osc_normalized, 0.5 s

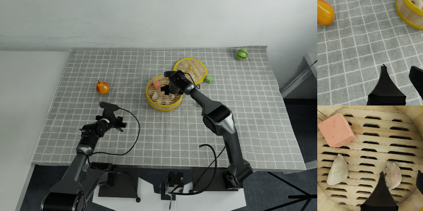R 436 -24 68, 24 2 -97, 5 -100 -1, 49. L 245 258 133, 59 -16 -79, -26 -97 0, 38. Camera -114 32 942, 47 2 -88, 3 -100 -1

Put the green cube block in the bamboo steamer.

[0.171, -0.408, 0.142, 0.044, -0.184, 0.224, -0.25, 0.000, 0.000, 0.000, 0.000, 0.000, 0.000, 0.23]
